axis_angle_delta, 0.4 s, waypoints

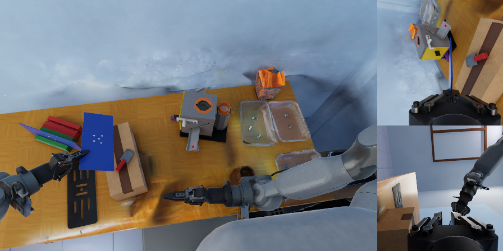R 257 78 205, 10 99 3, 6 -4 100, 21. L 418 311 243, 57 -63 -52, -32 41 -85, 3. Camera 103 34 990, 44 -6 -90, -13 -99 0

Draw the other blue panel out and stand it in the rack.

right position: -2.4 -1.3 -3.2; rotation: -0.51 -0.70 -0.51 4.9; gripper: 2.2
left position: 8.1 8.0 -1.0; rotation: 0.89 0.20 0.41 25.7; gripper: 0.0
